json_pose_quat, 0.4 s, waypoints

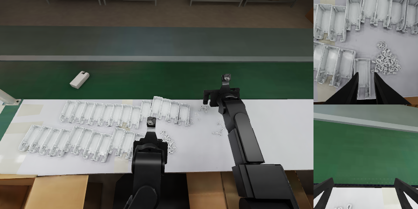R 602 -258 83, 84 -5 -55, 2 -99 12, 99. L 349 38 107, 53 -1 -85, -3 -100 0, 25. Base. Camera 217 28 609, 51 -1 -86, 1 -100 2
{"right": {"position": [0.602, -0.258, 0.083], "rotation": [0.050, 0.878, 0.038, 0.474], "gripper": 0.099}, "left": {"position": [0.349, 0.038, 0.107], "rotation": [0.004, 0.962, -0.014, 0.274], "gripper": 0.025}, "base": [0.000, 0.000, 0.000]}

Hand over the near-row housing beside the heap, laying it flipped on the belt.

{"left": {"position": [0.342, 0.028, 0.094], "rotation": [-0.008, 0.962, -0.016, 0.272], "gripper": 0.026}, "base": [-0.001, 0.000, 0.000]}
